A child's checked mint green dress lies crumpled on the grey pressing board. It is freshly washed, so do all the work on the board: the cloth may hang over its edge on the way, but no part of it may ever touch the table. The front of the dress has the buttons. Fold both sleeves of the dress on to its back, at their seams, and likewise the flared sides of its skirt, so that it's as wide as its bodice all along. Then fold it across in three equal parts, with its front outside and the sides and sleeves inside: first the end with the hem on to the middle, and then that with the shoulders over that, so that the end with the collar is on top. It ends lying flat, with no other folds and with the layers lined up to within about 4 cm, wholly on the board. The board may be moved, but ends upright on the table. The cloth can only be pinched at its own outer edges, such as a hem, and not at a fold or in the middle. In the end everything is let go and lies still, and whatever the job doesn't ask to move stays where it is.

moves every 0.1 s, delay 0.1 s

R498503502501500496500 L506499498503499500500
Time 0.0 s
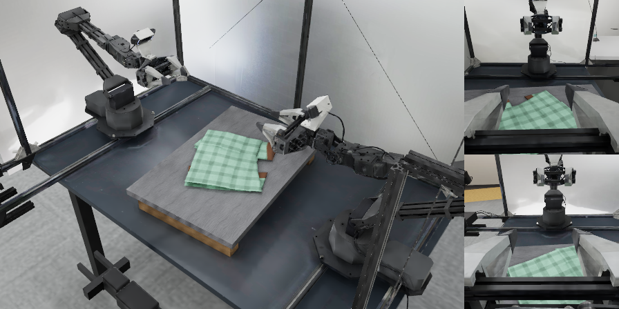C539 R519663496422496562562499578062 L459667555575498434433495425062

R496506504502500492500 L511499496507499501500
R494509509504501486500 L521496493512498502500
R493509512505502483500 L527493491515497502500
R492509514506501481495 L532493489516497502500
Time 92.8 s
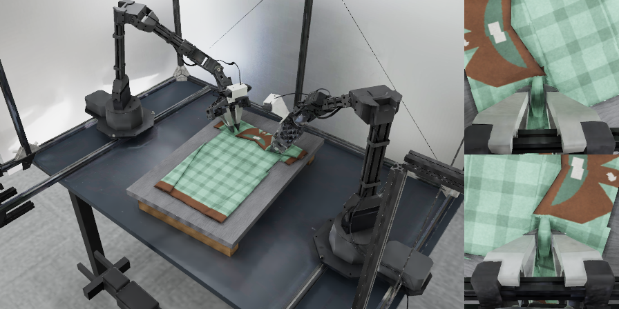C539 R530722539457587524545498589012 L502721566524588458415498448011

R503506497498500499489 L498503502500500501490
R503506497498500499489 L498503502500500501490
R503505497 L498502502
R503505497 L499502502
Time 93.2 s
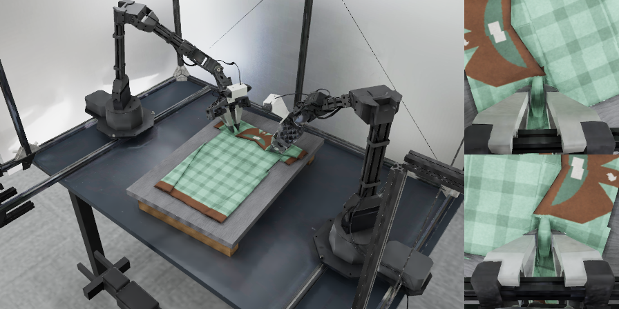C539 R530722539457587524545498589012 L502721566524588458415498448011

R503505497 L499502502
R503505497 L499502502
R503505497 L499502502
R503505497 L499502502
R503505497 L499502502
R503505497 L499502502
R503505497 L499502502
R503505497 L499502502
R503505497 L499502502
R503505497 L499502502
R503505497 L499502502
R503496497498499502490 L499493502497499500490
R504486498498498505490 L499485502493498500490
R504473498498499511490 L499471502487495499490
R504460503500500516490 L501458501483493497490
R504450509502503518490 L505448502482491496490
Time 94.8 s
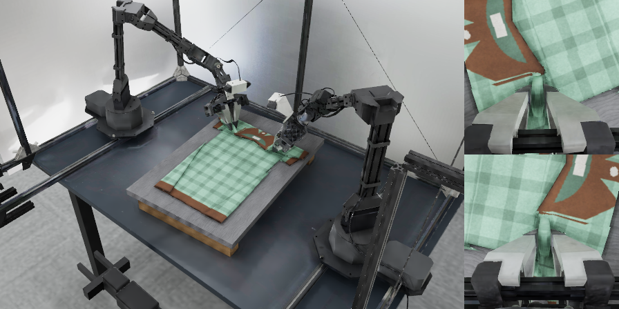C539 R532717537448584519543506590012 L501717568524583449417490445011

R506446513503504517490 L507447504482489497490
R508448518501506516490 L511449509483488499490
R511451522500507514490 L515450513484487499490
R516460527498508512490 L520457519487488500490
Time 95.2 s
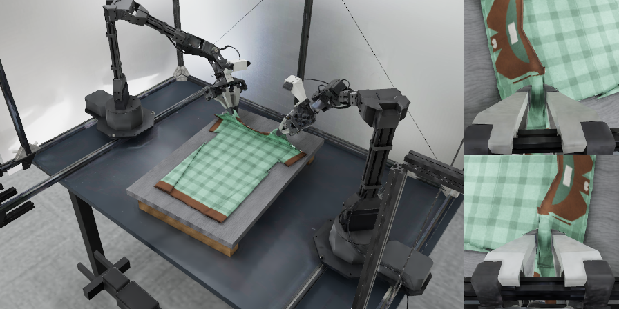C539 R535703542435573522547516587011 L502704572530573439427477436011

R519469531496508510490 L523463523488488500490
R520485533494509509490 L525477526490489501490
R521495534494509507490 L526491528491489503490
R518507530492509507490 L525504526491490505490
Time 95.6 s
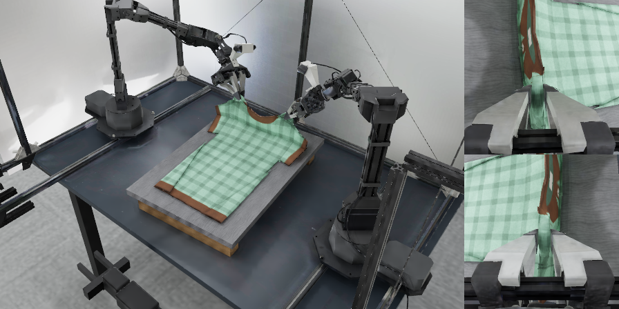C539 R543699552431568524554527579011 L508699582536568436438466429011

R515511526492507506490 L522508520491492505490
R510507519495505505490 L517505513493495503490
R506507513496504504490 L513504507494496502490
R503507510496503503490 L511505503495497502490
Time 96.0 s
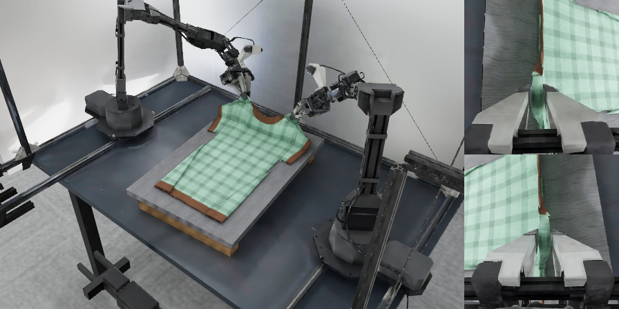C539 R547705559429567522558538572011 L512706588535566434447455428011

R502507508497503503490 L510505503496497501490
R503504508498503503490 L510502503496498500490
R502502507499502502490 L509500502497498500490
R502500506 L508497500
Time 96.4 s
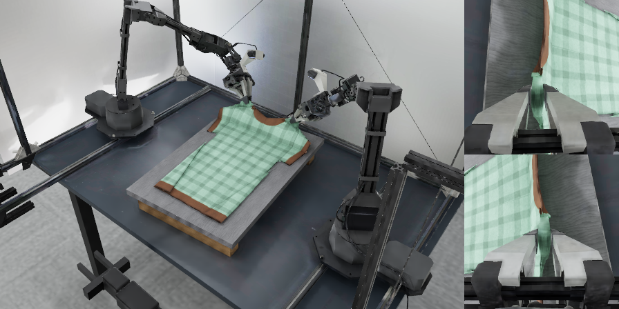C539 R548709560428566521559544568011 L514710589534565432452450428011

R502499505499501502490 L507497499498499499490
R501501503498501502490 L506499500
R502503503498500502490 L506501501498499499490
R502504503498500501490 L506502501499500500490
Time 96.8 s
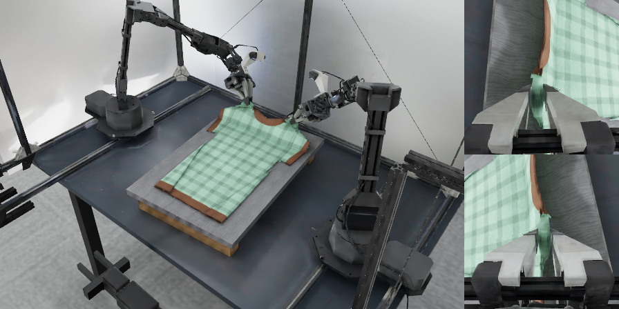C539 R548711561426564520559548565011 L514711589535563431454447429011

R502502502 L505501500
R502502501 L504500500
R502500501 L503499500
R502500501 L503498500
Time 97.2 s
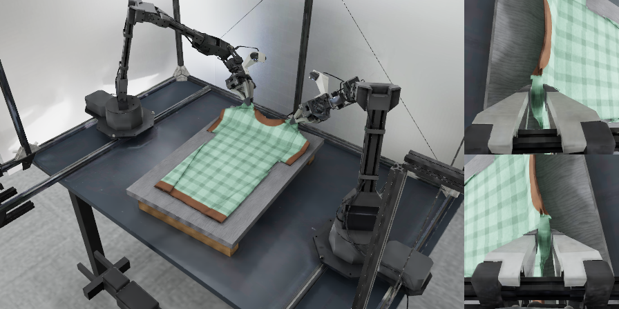C539 R548711562425563519559550564011 L515712589534563430455446429011

R502500501 L503498500
R502500501 L503498500
R502500501 L502499499
L502499499
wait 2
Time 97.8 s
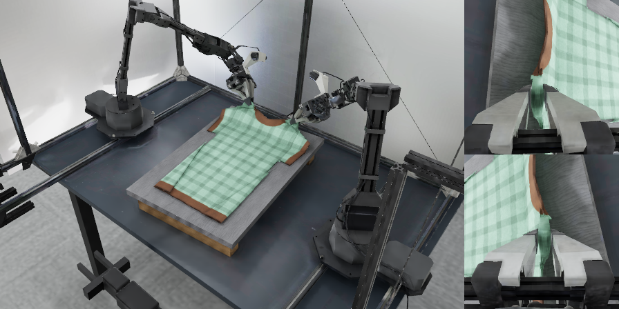C539 R548711562426564519559549564011 L515712590535563430454447429011

hold
hold
hold
R500500500501499500517 L499500499500500500518
R500500499500499500517 L499500499500500500518
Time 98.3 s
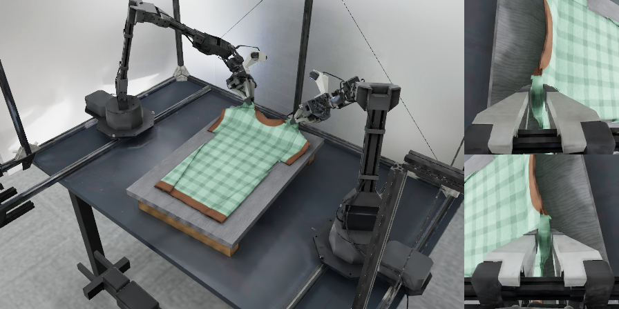C539 R549712562426565519559548565014 L516712590535564431453448429015

R500498500500500501513 L500498499499499500513
R498495501 L500497498
R498495501 L499496498
R498495501 L499497498
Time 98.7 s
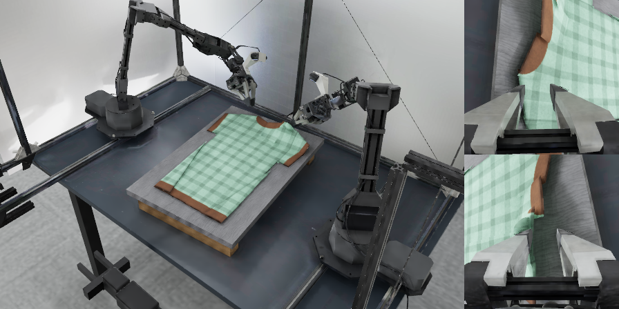C539 R549713562426565518559548565027 L516712590535564431453448428028

R498496500 L500498498
R505487499502503497500 L497488504502497499500
R511479497502505494500 L494479510506495499500
R512480493500510492500 L490479510508490502500
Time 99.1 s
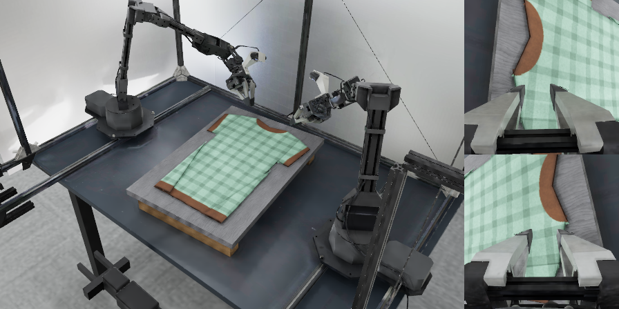C539 R550709562428566521561547564027 L514710591536565433456448426028

R510488488496514491500 L488486507508486506500
R505498485492516491500 L487496501507483509500
R501502484490516491500 L486500496506483510500
R497505483490515492500 L486503495506483511500
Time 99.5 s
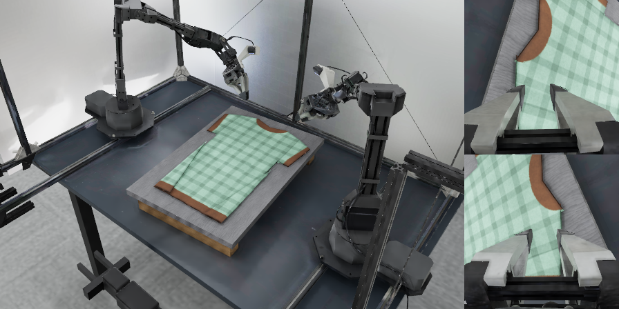C539 R553707558440575528577545545027 L510707591540574446479450416028

R497505483490515492500 L486503496506483511500
R498506483490515491500 L487503497506483510500
R499505483491515491500 L487503497506483510500
R499506483491515491500 L487503497506483510500
